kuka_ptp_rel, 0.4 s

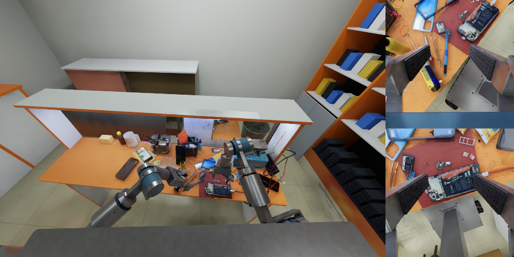R joints 124 -103 -100 -76 -11 105 37, 422 -165 103, 12 -6 -99, -42 -91 0, 74. L joints -93 -94 145 -108 -1 83 3, 404 19 133, 28 -43 -86, -85 -53 -1, 66. Torso joints 193. Base. Camera 56 2 876, 73 -1 -68, -2 -100 -1

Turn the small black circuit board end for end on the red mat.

R: PTP_REL {A1 4.85, A2 2.49, A3 -0.16, A4 12.20, A5 5.73, A6 -5.16, A7 1.86}
R: GRIP(53.1)
L: GRIP(68.1)
